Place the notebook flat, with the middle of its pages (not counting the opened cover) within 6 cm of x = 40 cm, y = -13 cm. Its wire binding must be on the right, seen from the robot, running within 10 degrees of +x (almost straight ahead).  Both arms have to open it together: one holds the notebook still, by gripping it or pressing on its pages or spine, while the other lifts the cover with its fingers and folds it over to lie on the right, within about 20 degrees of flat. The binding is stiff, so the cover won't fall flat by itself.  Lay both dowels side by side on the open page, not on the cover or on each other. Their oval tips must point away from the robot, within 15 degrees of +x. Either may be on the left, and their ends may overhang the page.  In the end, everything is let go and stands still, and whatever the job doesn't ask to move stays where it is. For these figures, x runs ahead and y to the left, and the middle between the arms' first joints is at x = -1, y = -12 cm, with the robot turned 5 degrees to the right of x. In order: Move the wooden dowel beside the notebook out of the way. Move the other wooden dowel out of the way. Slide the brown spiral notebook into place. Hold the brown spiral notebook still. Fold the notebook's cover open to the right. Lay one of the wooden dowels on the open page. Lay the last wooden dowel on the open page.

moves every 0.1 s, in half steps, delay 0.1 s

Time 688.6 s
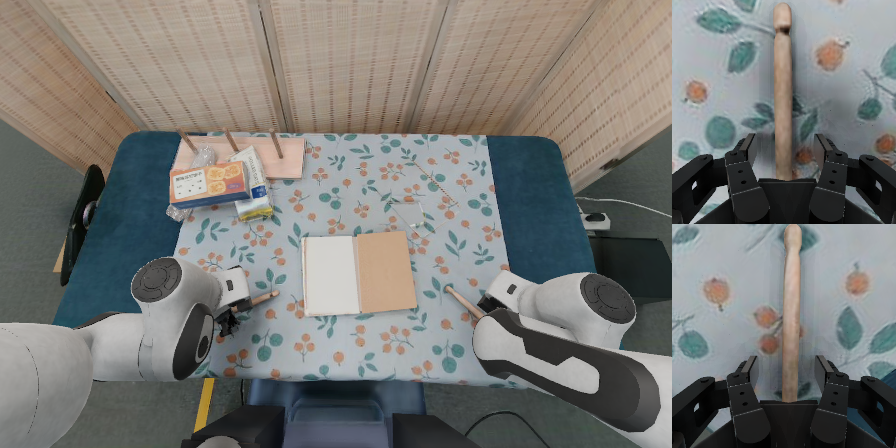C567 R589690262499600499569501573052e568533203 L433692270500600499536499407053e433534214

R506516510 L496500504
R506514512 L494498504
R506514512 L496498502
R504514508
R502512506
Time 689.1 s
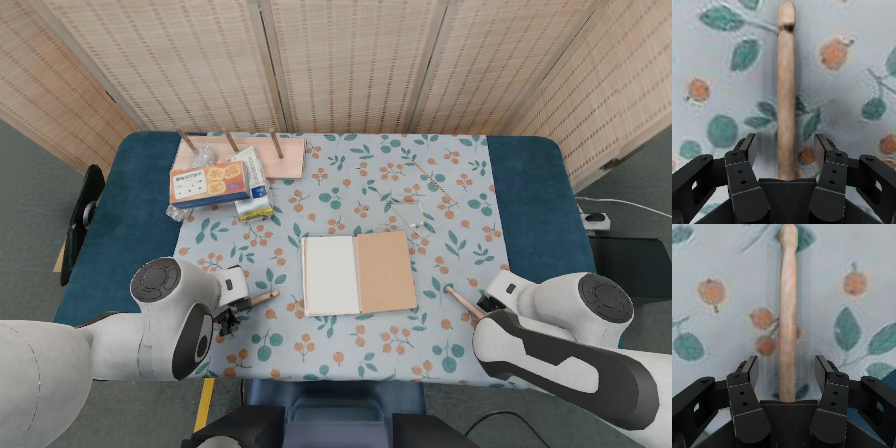C567 R589690263500600500569500572052e569534204 L432692271500600499536500407053e433534214

R502508502
hold
hold
R502494500
R500494500
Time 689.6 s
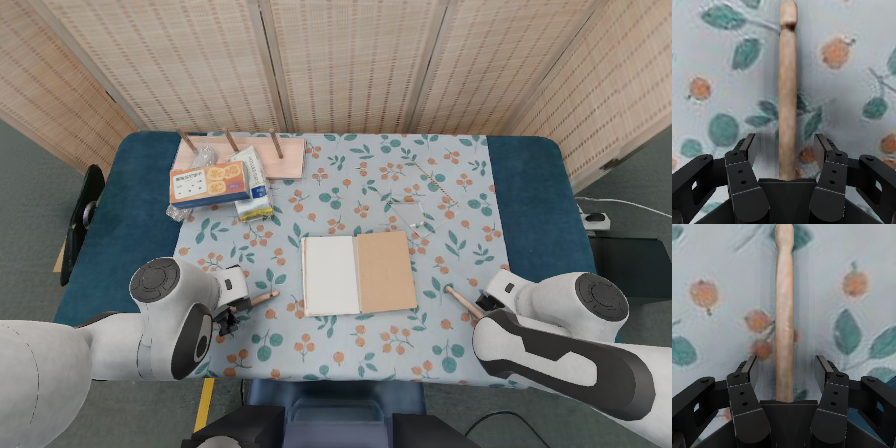C567 R589692263499600500569500572052e571535207 L433692271500600500536500407053e432534214

R500494498
R500496498
R500496498
R500496498
R500496498
R500496498
R500496498
R500496498
R500496498
R498496498
R498496496
R498498496
R498500494
R496500494
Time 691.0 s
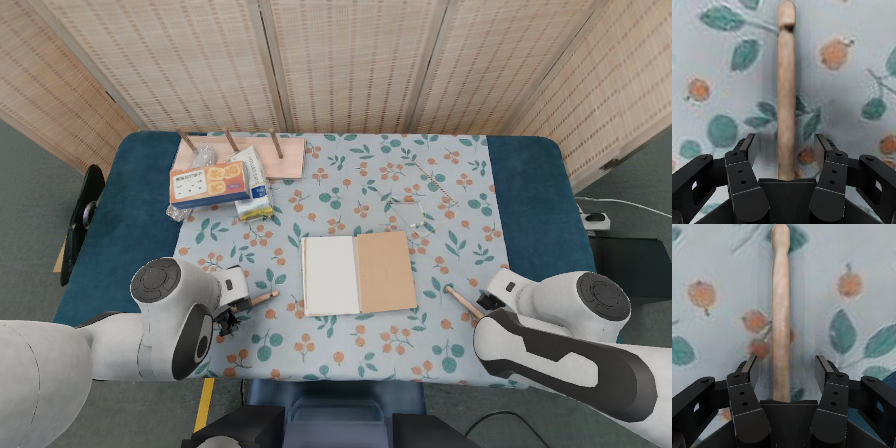C567 R590691264500600500569500572052e571535206 L432692271500600499536500407053e433534214

R496500494
R498500496500500500460 L500498502500500500460
R498500498500500500460 L500498502500500500460
R498500500500500500460 L500498502500500500460
R500500502500500500465 L500498502500500500466
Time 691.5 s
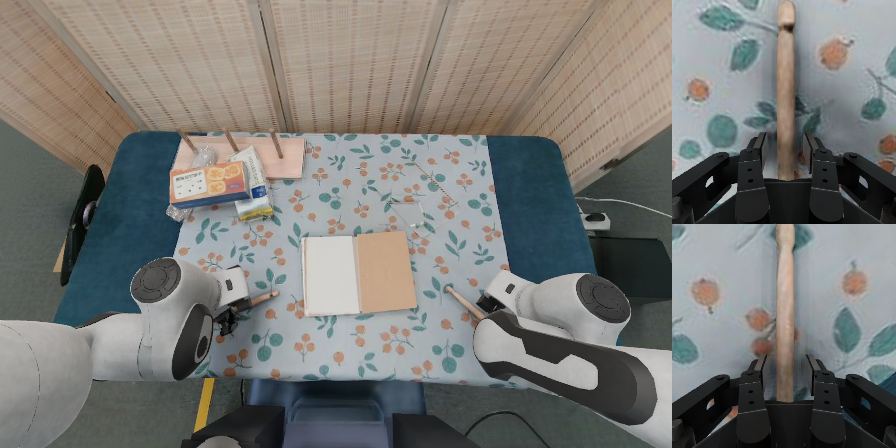C567 R589692263500600500569500572028e571535206 L433692271500600499536500407027e433534214

R500500502500500500479 L500498502500500500482
R500500502500500500484 L498498500500500500484
R500500502500500500484 L498498500500500500484
R500500502500500500484 L500498500500500500484
L500498502
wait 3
R500478502 L500478500
R500456502 L500456500
R496428504 L502430504
R492408504 L502408506
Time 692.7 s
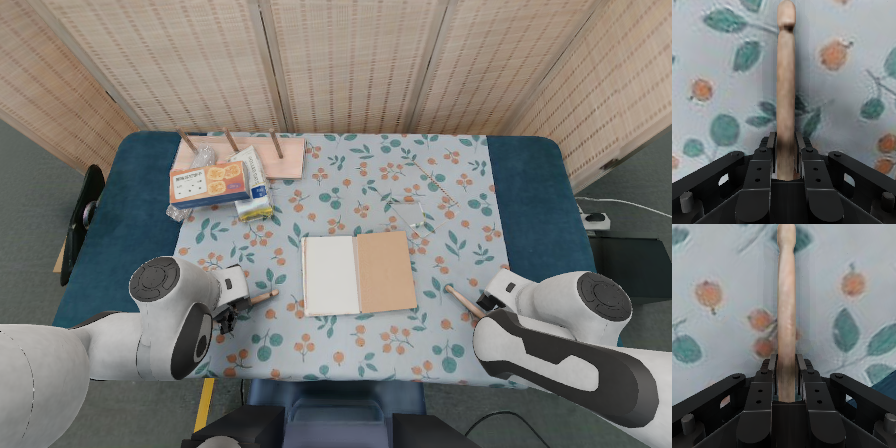C567 R589689263500600499570501572016e569534203 L433690271500600499537500407016e433533211

R464414512502506500490 L506414514502482498490
R434428520502514500490 L510426522502464498490
R392458530502524500490 L518450528500442498490
R364482538502530502490 L522470534498428498490
R346500542502534504490 L524484542498422498490
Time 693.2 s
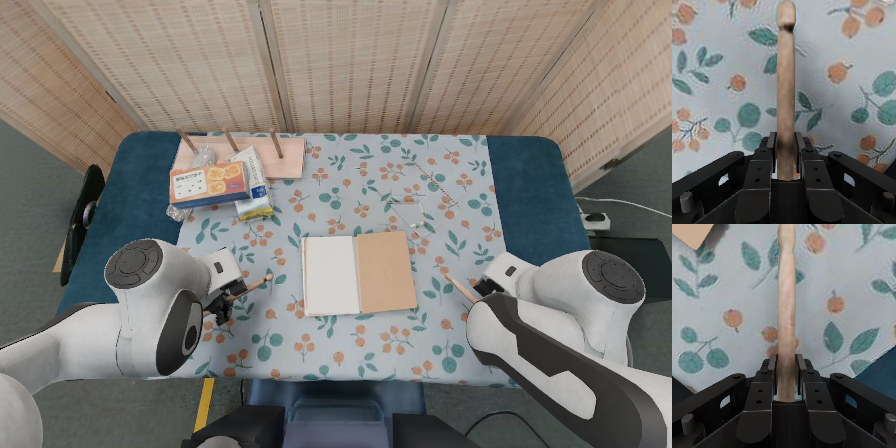C567 R578676268502600500577498564016e557530191 L434676275499600501558502418016e435530197

R344506544500536504490 L524490546496418496490
R344506552500538506490 L524496550496418496490
R346506558500538506490 L526500552496418496490
R344510562498538508490 L526506556496418494490
R342514564496536508490 L526508556494418494490
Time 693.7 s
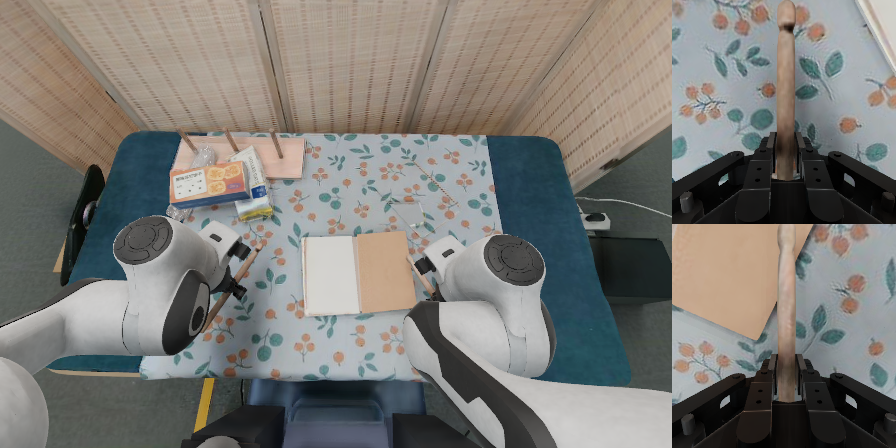C567 R552674274504600502589496546016e552531192 L437672283498600503589503454016e436530197

R340518564496536510490 L526508556494418494490
R338520566496536510490 L526508558494418496490
R340520564494536510490 L520510544494442496490
R342522562494536510490 L512514528494466498490
R354522558494532510490 L504516514494486498490
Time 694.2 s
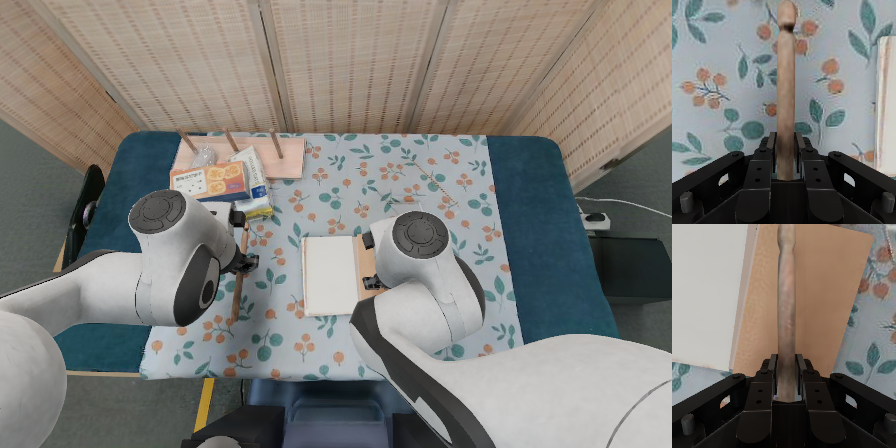C567 R522674285504600503598496522016e552533203 L442671292500600503600500501016e436531203

R364522554494530508490 L500516506494494500490
R390532546492526508490 L500514504494498500490
R410540542492522506490 L500514506
R438554534494514506490 L502512506
R458566528494508504490 L502510506
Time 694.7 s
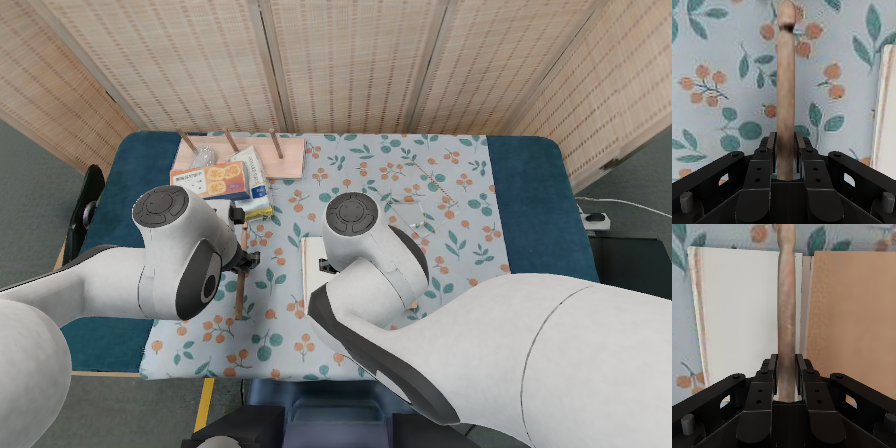C567 R503675291502600502600498506016e552538215 L442672292500600501600500504016e436532205

R474570520494504504490 L500506504
R480568516494502504490
R482558514496502506490
R484548514498500506490 L498496498
R484540514 L498496498
